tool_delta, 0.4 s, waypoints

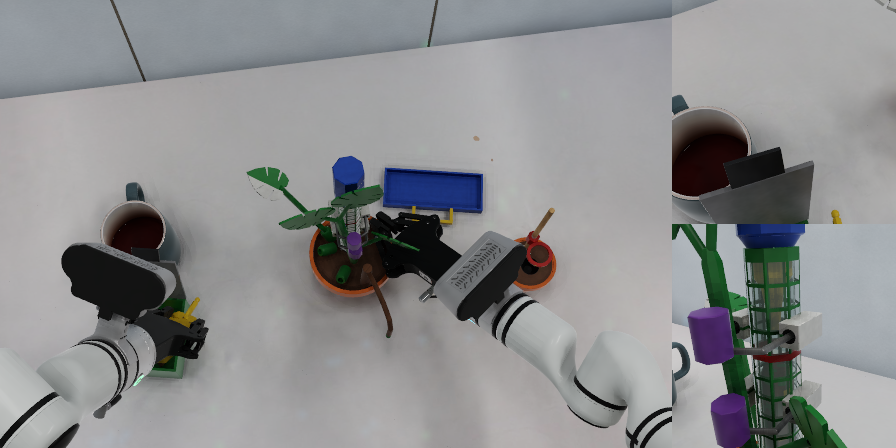R 53 965 367, -65 37 66, 71 0 70, 5. L -174 934 236, 19 88 44, 93 -1 -37, 33. Camera 1030, 0 94 35, 100 0 0

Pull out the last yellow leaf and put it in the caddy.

R500500500500500500495 L488481494509500485468
